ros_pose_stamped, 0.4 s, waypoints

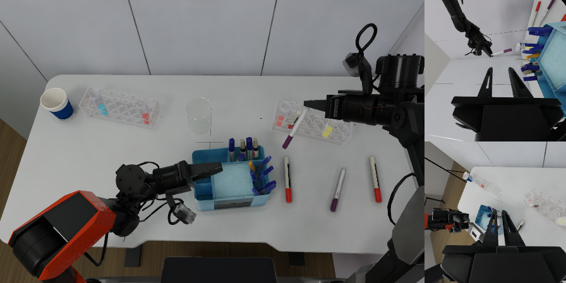R 386 -212 284, 47 69 -54, 44 -72 -53, 9. L 267 -6 217, 21 -97 11, 15 -8 -99, 32. Camera 5 -5 853, 45 1 -89, 1 -100 -1
right_pose: {position: {x: 0.3860, y: -0.2116, z: 0.2842}, orientation: {x: -0.870, y: -0.123, z: -0.322, w: 0.353}}
right_gripper: {position: 0.0090}
left_pose: {position: {x: 0.2665, y: -0.0057, z: 0.2166}, orientation: {x: -0.026, y: 0.667, z: -0.733, w: 0.129}}
left_gripper: {position: 0.0325}

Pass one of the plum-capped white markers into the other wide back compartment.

right_pose: {position: {x: 0.3673, y: -0.1727, z: 0.2712}, orientation: {x: -0.878, y: -0.055, z: -0.216, w: 0.423}}
right_gripper: {position: 0.0000}
left_pose: {position: {x: 0.2670, y: -0.0291, z: 0.2110}, orientation: {x: 0.101, y: 0.678, z: -0.709, w: 0.167}}
left_gripper: {position: 0.0322}
